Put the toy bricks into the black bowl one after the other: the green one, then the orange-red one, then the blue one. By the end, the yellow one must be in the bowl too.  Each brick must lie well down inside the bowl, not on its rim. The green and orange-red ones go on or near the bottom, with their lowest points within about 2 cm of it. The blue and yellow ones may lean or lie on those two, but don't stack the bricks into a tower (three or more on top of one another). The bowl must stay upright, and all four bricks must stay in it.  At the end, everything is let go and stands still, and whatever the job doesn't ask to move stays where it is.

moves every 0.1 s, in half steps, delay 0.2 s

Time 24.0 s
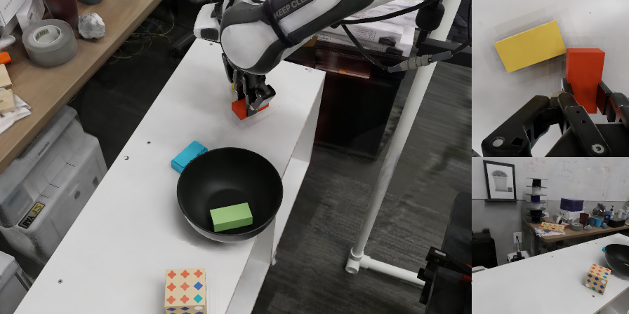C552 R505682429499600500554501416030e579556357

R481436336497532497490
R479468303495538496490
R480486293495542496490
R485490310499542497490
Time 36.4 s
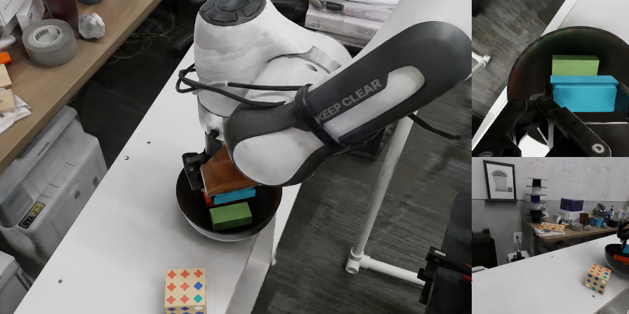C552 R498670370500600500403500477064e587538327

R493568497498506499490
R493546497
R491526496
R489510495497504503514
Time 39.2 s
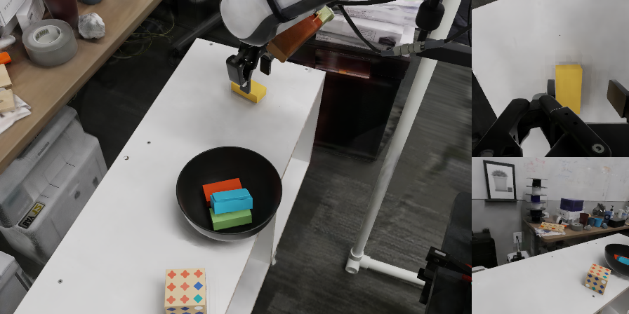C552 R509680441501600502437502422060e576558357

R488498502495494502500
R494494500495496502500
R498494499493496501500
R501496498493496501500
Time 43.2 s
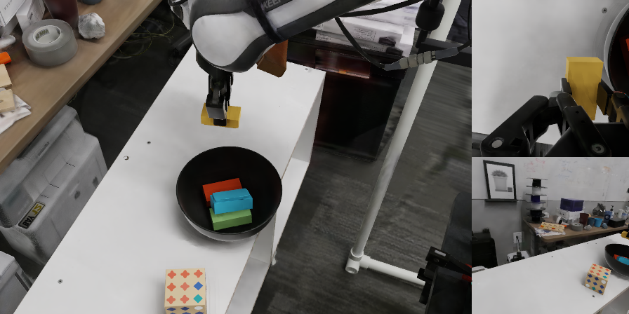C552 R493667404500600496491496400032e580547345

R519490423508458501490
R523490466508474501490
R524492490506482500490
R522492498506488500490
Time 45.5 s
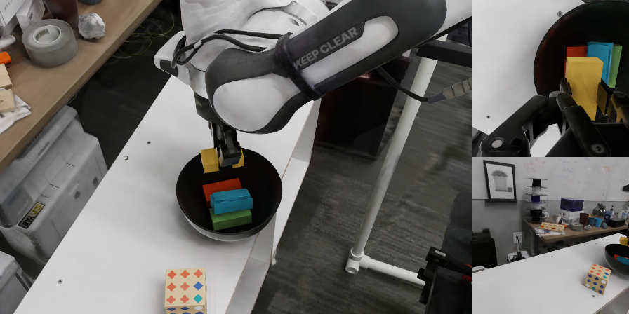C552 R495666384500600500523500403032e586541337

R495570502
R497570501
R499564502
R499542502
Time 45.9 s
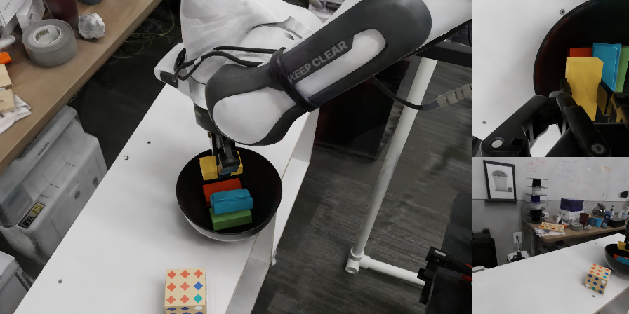C552 R494673384500600500524500403032e583543338

R499522502
R497506501500500500514
R497498501500500500512
R497496501500500500512
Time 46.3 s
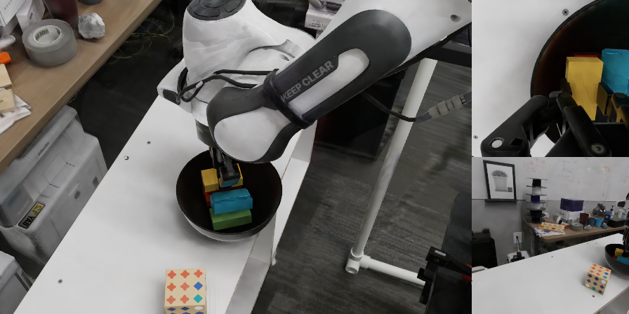C552 R494680384500600499524499403032e580546341

R497496501500500500507
R497480501
R497464501
R503418499
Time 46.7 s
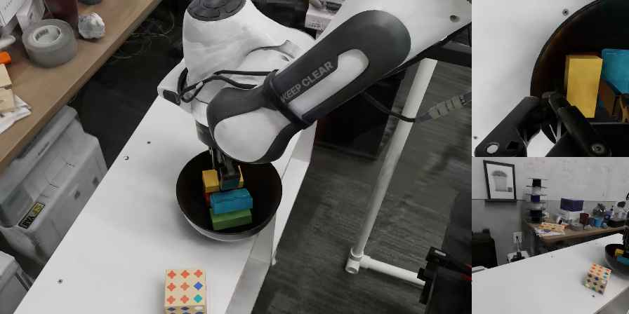C552 R494680384500600499524499403044e580545341

R509378493
R513356488499500497540
R515354485497500497540
R515390480496500498540
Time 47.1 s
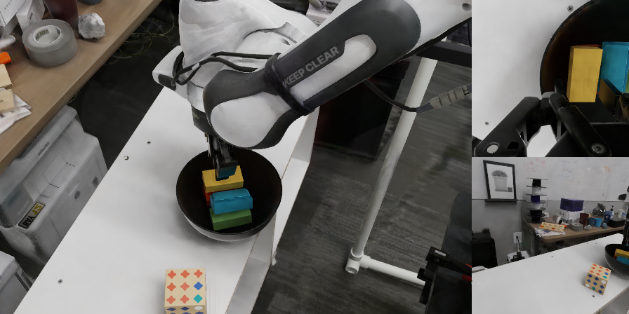C552 R493671386499600501524501403045e583543339

R514430477494500498534
R510468476493500497525
R507490477493500497516
R505498478493500497508
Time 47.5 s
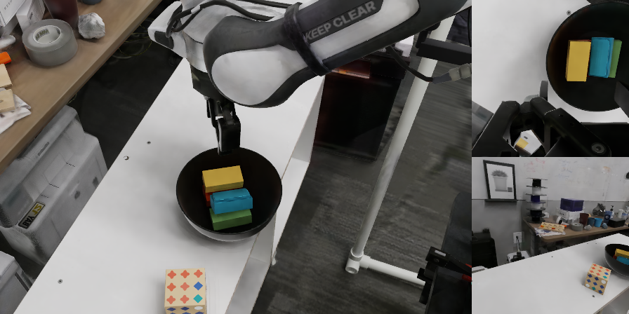C552 R494655387499600503525503403077e589538334

R505498478492500499500
R505498478492500499500
R505498478492502499500
R503496482494502500500
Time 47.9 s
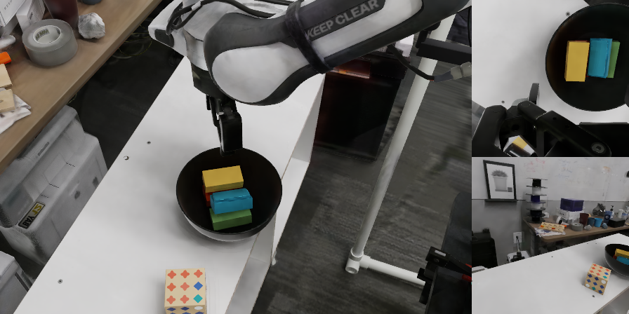C552 R494654387500600503525503403089e590538333

R503496488
R502494494
R503494499
R504496502
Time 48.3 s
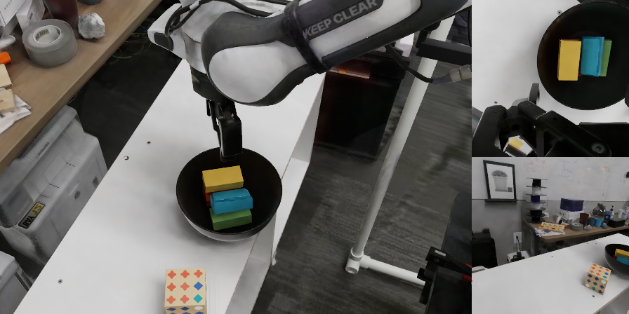C552 R494655384500600500524500403089e590538333

R504498502
hold
hold
hold
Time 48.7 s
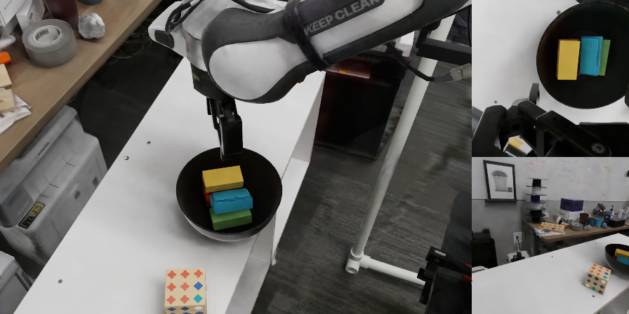C552 R494654384500600500524500403089e590537333

hold
hold
hold
hold
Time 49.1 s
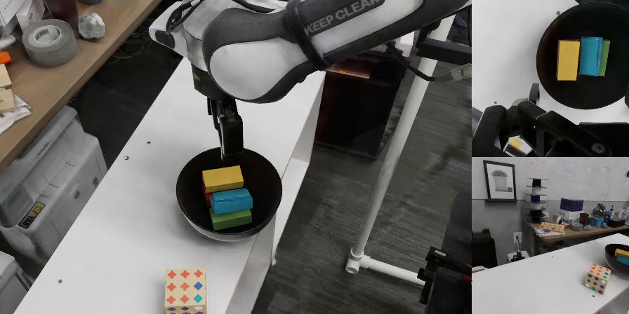C552 R494654384500600500524500403089e590537333

hold
hold
hold
hold
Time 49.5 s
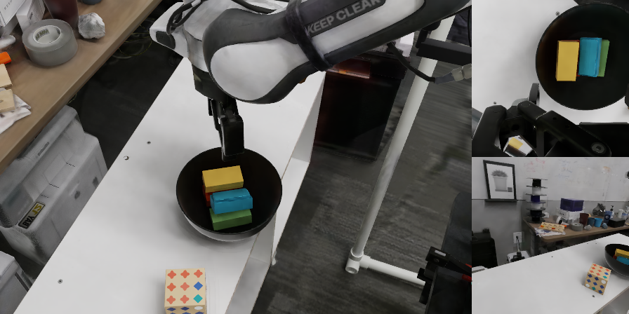C552 R495654384500600500524500403089e590537333

hold
hold
hold
hold
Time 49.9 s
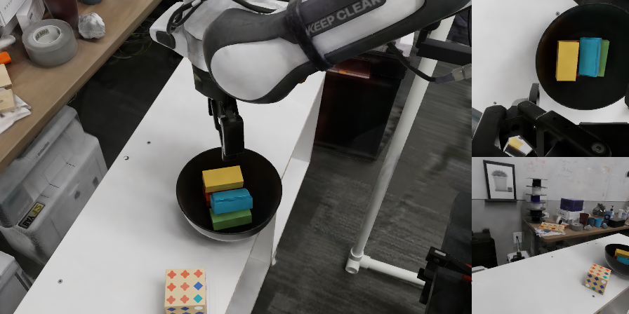C552 R495654384500600500524500403089e591537333

done
